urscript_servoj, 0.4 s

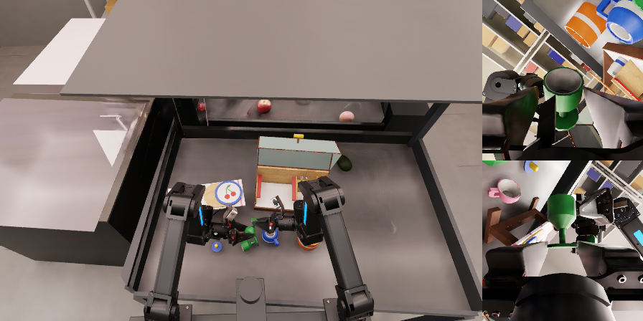R joints 12 156 50 74 -64 25, 332 -20 203, 18 95 -25, -54 30 79, 42. L joints -12 157 56 53 73 8, 306 13 175, 0 -98 -21, 76 13 -64, 50. Camera -84 30 1219, 57 0 -82, -3 -100 -2
servoj([0.2050, 2.7189, 0.8800, 1.2995, -1.1116, 0.4429]) # right
rq_move(128) # right
servoj([-0.2140, 2.7420, 0.9785, 0.9265, 1.2705, 0.1395]) # left
rq_move(101) # left

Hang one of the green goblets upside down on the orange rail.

servoj([0.0881, 2.6499, 0.8013, 1.1696, -1.0152, 0.2528]) # right
rq_move(169) # right
servoj([-0.1202, 2.6723, 0.9831, 0.5806, 1.3071, 0.4394]) # left
rq_move(100) # left
